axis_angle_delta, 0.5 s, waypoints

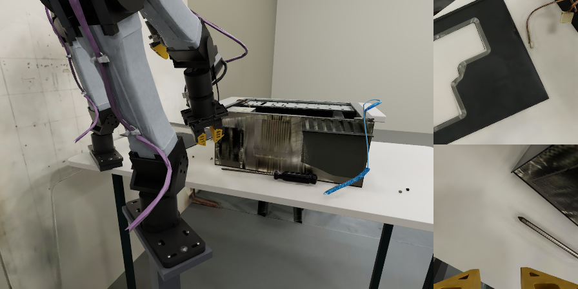R 203 -76 108, 31 26 -91, 92 -32 23, 20. L 272 272 326, 47 0 -88, -2 -100 -1, 93. Camera -134 -599 289, 54 78 -30, 82 -57 0

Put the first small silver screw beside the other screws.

right position: -0.7 7.8 -1.0; rotation: 0.40 -0.79 -0.48 3.6; gripper: 2.1
left position: 0.0 0.0 0.0
